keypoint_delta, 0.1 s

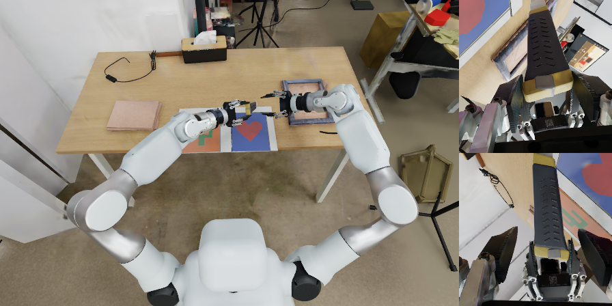R 120 735 700, -80 47 36, 9 70 -71, 60. L 64 740 689, 76 32 56, -14 -76 63, 45. Camera 886, -1 84 55, 100 2 0

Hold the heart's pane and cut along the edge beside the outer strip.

R499498501499496502502504497 L501499499506535471493466528
